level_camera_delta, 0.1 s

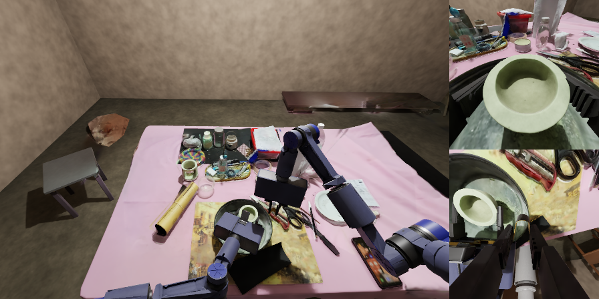R 172 611 367, -5 98 -17, 94 -1 -34, 17. L 92 685 391, 39 43 81, 90 0 -43, 71. Base. Camera 766, 0 66 75, 100 0 0

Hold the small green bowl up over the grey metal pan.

R469499496500507500495 L493482485505500497459
